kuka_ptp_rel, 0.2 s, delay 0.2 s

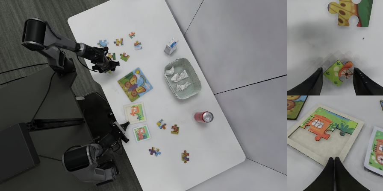R joints 84 114 -9 60 -59 8, 179 -127 16, 77 25 -58, 32 -95 1, 0. L joints -24 93 -35 1 34 -104, 208 197 30, 5 -3 -100, 97 -24 6, 40. Camera 275 -124 1032, 5 10 -99, 91 -40 1

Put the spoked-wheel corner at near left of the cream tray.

R: GRIP(0.5)
L: PTP_REL {A1 -6.90, A2 6.67, A3 -8.77, A4 -0.77, A5 3.28, A6 3.72}
L: GRIP(36.6)
